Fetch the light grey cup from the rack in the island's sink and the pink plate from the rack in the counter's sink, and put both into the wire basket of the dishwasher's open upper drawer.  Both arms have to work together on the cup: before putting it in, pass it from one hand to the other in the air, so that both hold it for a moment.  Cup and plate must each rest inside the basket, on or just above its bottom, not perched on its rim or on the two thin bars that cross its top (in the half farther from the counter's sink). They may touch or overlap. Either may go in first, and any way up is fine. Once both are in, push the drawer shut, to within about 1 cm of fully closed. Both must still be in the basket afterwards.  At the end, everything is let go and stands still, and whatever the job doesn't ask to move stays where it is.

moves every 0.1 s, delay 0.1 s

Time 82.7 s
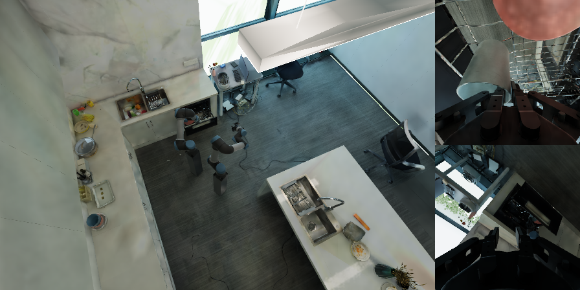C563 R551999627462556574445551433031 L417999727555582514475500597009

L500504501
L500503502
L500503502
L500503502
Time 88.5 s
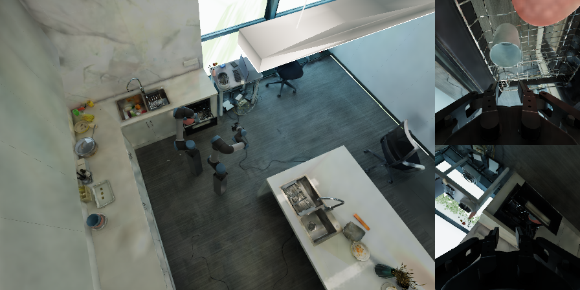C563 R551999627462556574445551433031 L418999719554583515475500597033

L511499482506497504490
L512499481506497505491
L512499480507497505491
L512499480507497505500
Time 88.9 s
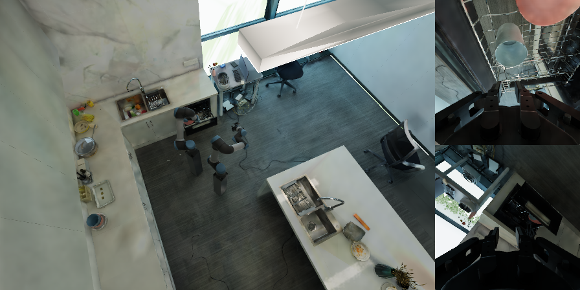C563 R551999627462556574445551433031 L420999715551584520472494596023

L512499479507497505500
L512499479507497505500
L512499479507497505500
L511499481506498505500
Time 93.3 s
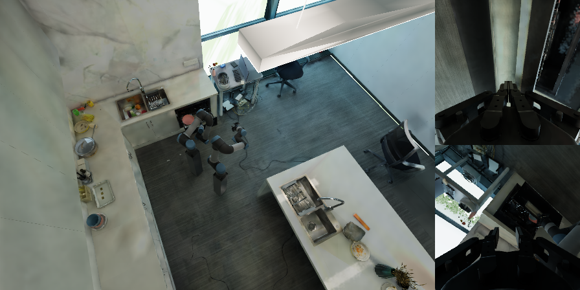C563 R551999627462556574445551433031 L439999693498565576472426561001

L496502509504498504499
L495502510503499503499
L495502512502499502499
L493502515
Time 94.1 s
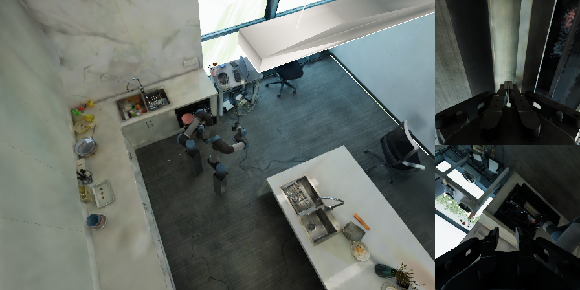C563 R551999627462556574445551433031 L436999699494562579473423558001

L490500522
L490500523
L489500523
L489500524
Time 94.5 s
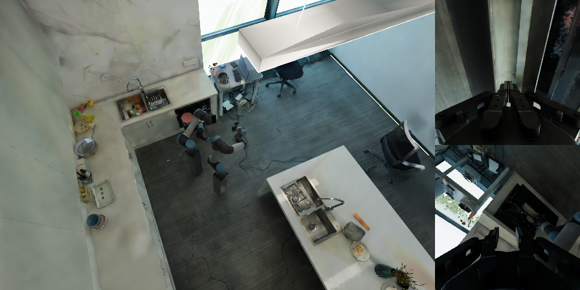C563 R551999627462556574445551433031 L434999704494562578473423558001

L489500524
L490500521
L490500521
L490499521
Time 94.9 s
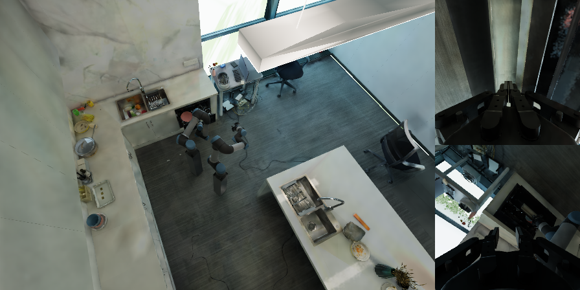C563 R551999627462556574445551433031 L432999709494562578473423558001

L490499522
L489499523
L489499524
L489499524
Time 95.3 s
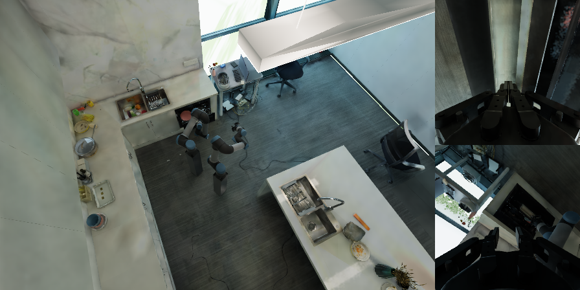C563 R551999627462556574445551433031 L429999714494562578473423558001

L489499524
L489499524
L489499524
L489499524
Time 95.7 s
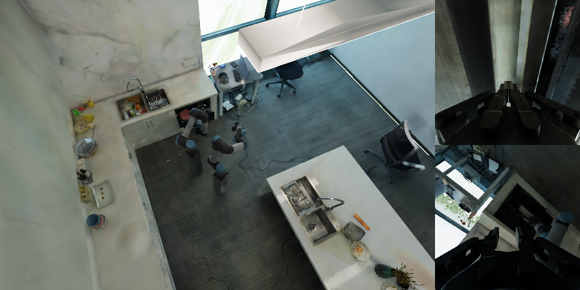C563 R551999627462556574445551433031 L427999720494562578473423558001

L489499524
L489499524
L489499524
L489499525
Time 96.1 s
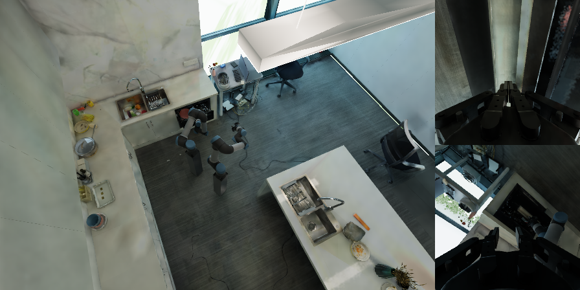C563 R551999627462556574445551433031 L425999724494562578473423558001

L489499525
L489499524
L489499524
L489499524
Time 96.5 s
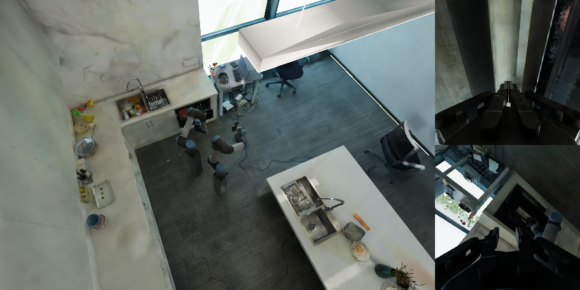C563 R551999627462556574445551433031 L422999730494562578473423558001

L489499524
L489500524
L488500524
L488501524
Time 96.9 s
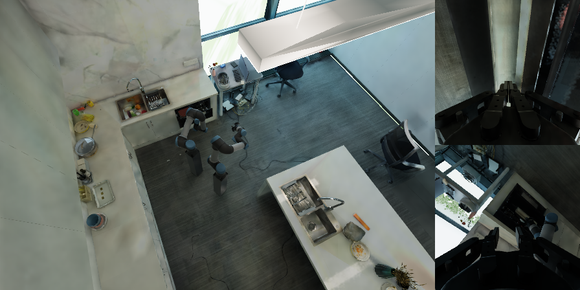C563 R551999627462556574445551433031 L420999735494562578473423558001

L488501524
L488501524
L488501523
L488501523
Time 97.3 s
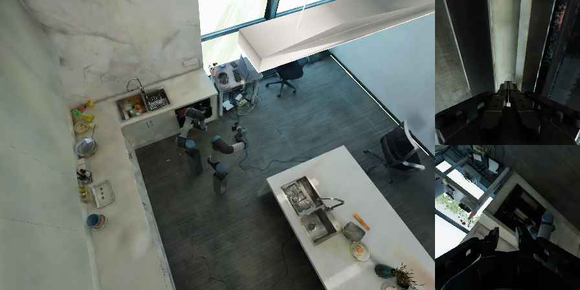C563 R551999627462556574445551433031 L417999742494562578473423558001

L489501523
L488501523
L488501524
L488501524
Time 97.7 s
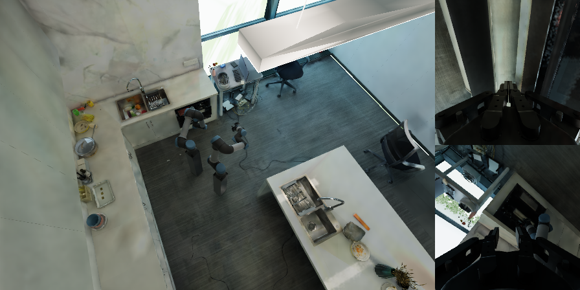C563 R551999627462556574445551433031 L415999747494562578473423558001

L488501524
L488501523
L489501523
L489501523
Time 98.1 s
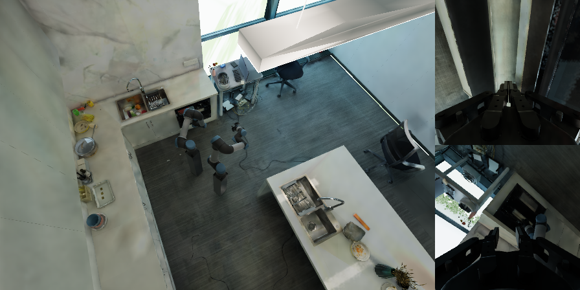C563 R551999627462556574445551433031 L413999752494562578473423558001

L488501523
L488501523
L489501523
L489501522
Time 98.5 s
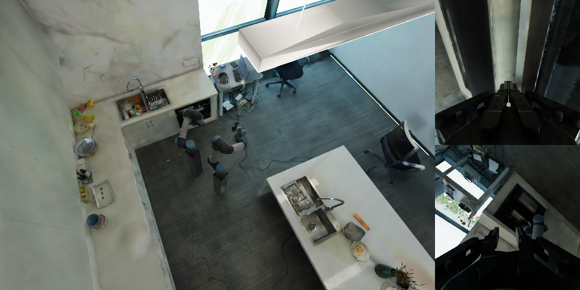C563 R551999627462556574445551433031 L410999757494562578473423558001

L490501520
L490501519
L491501517
L492501514
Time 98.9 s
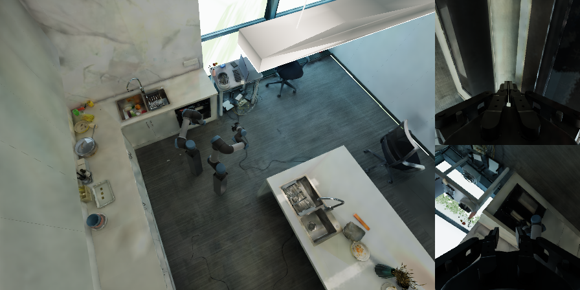C563 R551999627462556574445551433031 L408999762494562578473423558001

L493501513
L493501512
L494501511
L494501510
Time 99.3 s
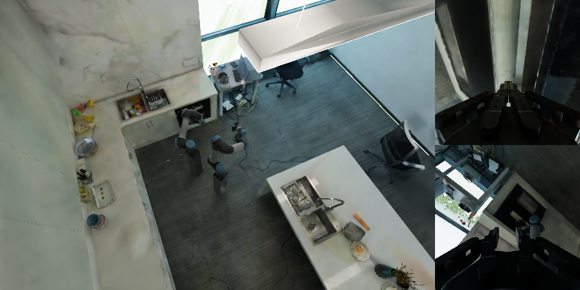C563 R551999627462556574445551433031 L407999765494562578473423558001

L494501509
L495501509
L495501508
L495501507
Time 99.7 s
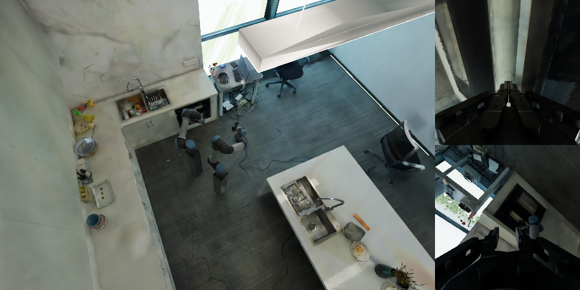C563 R551999627462556574445551433031 L406999768494562578473423558001

L495501507
L496501506
L496501505
L496501505
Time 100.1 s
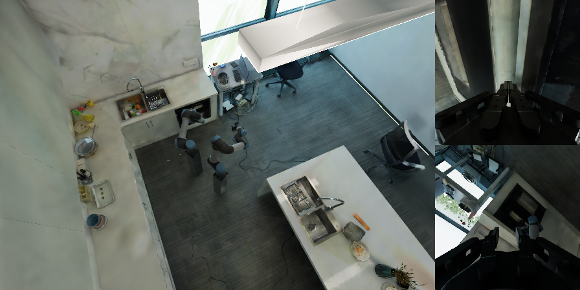C563 R551999627462556574445551433031 L405999769494562578473423558001

L496501505
L496501505
L497501504
L497501504
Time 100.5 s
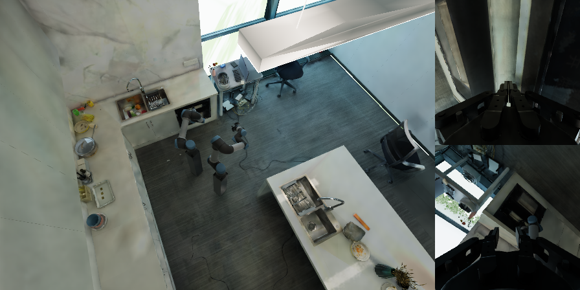C563 R551999627462556574445551433031 L405999770494562578473423558001

L497501504
L496501504
L496501504
L496501504
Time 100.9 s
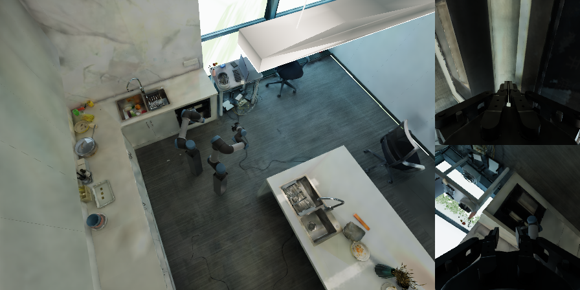C563 R551999627462556574445551433031 L404999771494562578473423558001

L496501504
L497501503
L497501502
L497501502
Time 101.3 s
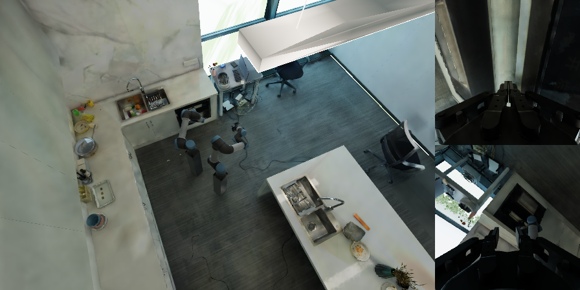C563 R551999627462556574445551433031 L404999771494562578473423558001

L498501501
L498501501
L498501500
L498501500
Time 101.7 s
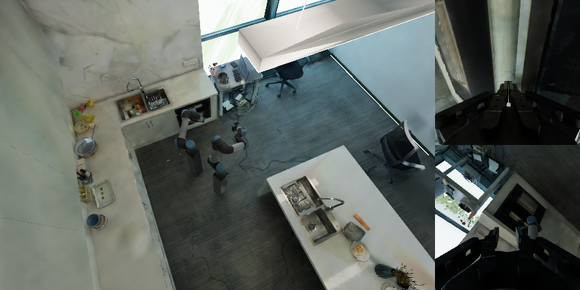C563 R551999627462556574445551433031 L404999772494562579473423558001

hold
hold
hold
hold
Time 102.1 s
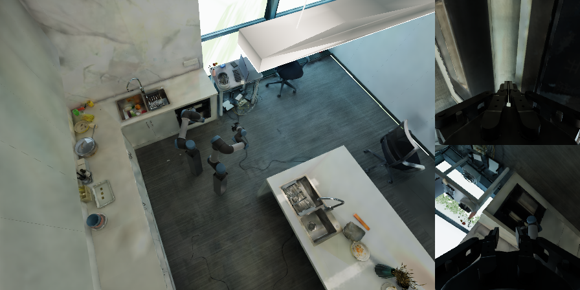C563 R551999627462556574445551433031 L403999772494562579473423558001

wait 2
L503499494
L505497488
L507496484
L508493482
L509492482
L508492485
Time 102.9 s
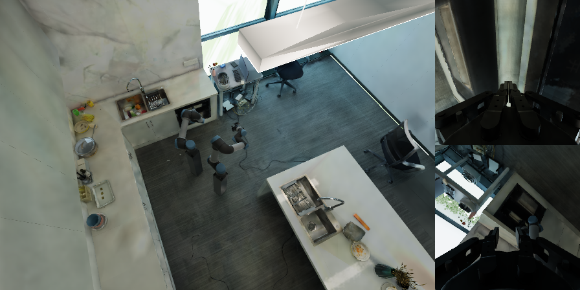C563 R551999627462556574445551433031 L404999768493562578473423558001

L508489485501500500540
L508486486501501500540
L508482485501501500540
L509480485500501500540
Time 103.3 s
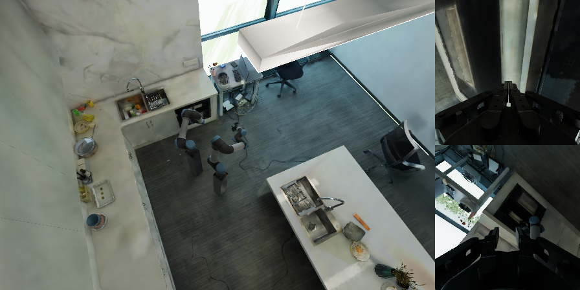C563 R551999627462556574445551433031 L405999764493562578474423558008

L509479485500500499540
L509479484500500499540
L508481487500500499540
L507485491501500500540
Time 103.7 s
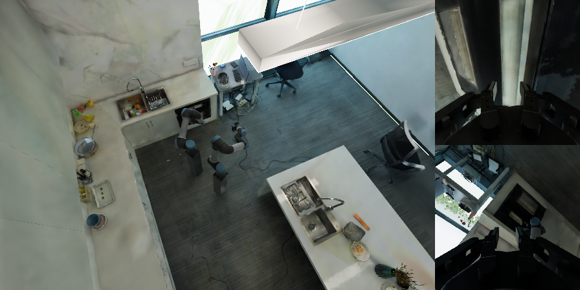C563 R551999627462556574445551433031 L406999761493562578473423558047

L505489495501500500533
L504493497501500500520
L504495499500500500506
L504496500
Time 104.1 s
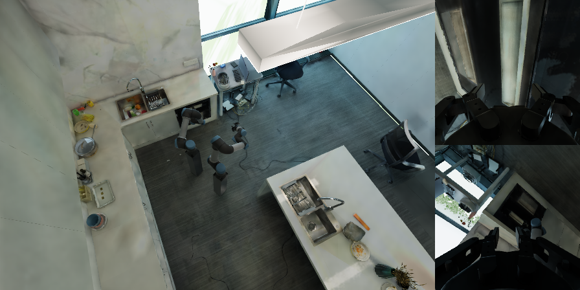C563 R551999627462556574445551433031 L407999759493562578473423558083

L504496501
L503496501
L502497501
hold
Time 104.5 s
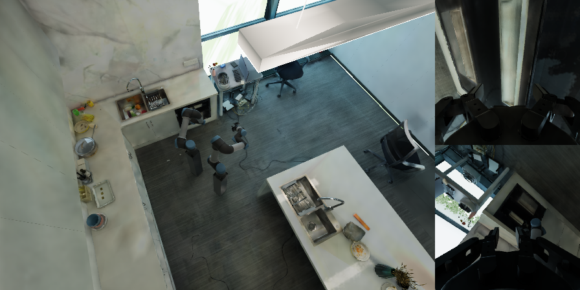C563 R551999627462556574445551433031 L408999759493562578473423558085

hold
hold
hold
hold
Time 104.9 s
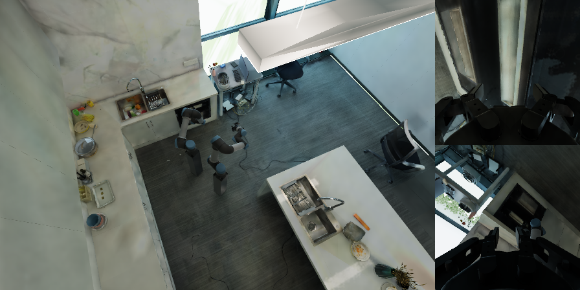C563 R551999627462556574445551433031 L408999759493562578473423558085

hold
hold
hold
hold
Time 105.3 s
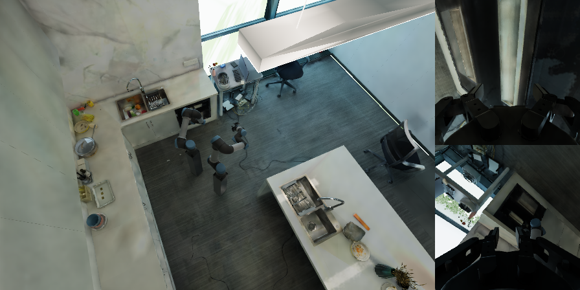C563 R551999627462556574445551433031 L408999759493562578473423558085

hold
hold
hold
hold
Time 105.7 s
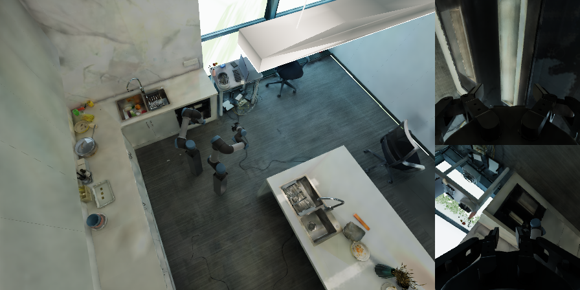C563 R551999627462556574445551433031 L408999759493562578473423558085

hold
hold
hold
hold
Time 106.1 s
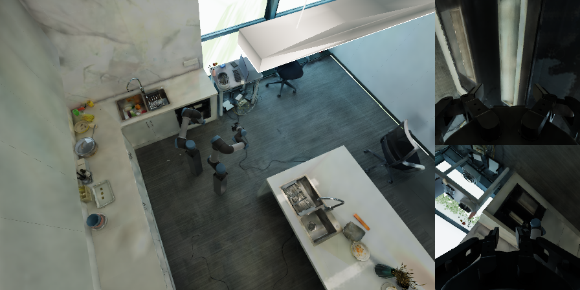C563 R551999627462556574445551433031 L408999759493562578473423558085

done
